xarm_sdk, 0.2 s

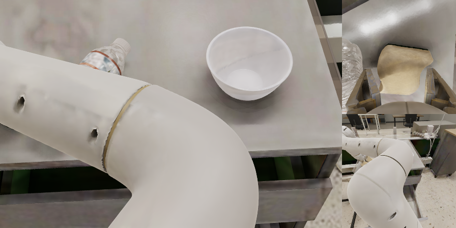R 651 244 20, 33 -10 -94, 30 95 0, 97. Camera 160 2 649, 59 1 -81, 1 -100 0
arm.set_servo_cartesian([651.3, 243.8, 19.6, -179.8, 20.0, 162.7])
arm.set_gripper_position(486)

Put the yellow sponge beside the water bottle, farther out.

arm.set_servo_cartesian([651.2, 243.9, 19.3, -179.8, 20.1, 162.7])
arm.set_gripper_position(489)
